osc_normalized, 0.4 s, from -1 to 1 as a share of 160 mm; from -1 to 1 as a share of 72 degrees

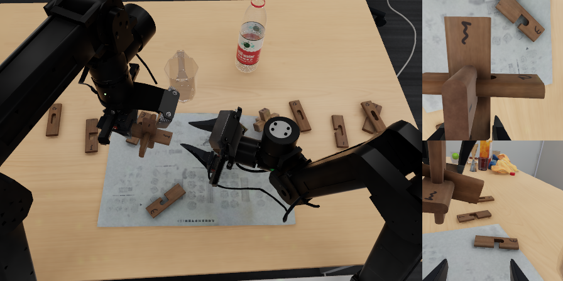R 323 10 109, 37 93 -9, 93 -36 9, 45. L 316 125 165, -11 -5 -99, -97 24 9, 28. Camera -1 4 704, 46 -5 -88, -5 -100 3

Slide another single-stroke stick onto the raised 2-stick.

[0.445, -0.511, 0.008, -0.095, 0.053, -0.193, -0.06, -0.035, 0.009, -0.031, 0.076, 0.040, 0.549, 0.99]
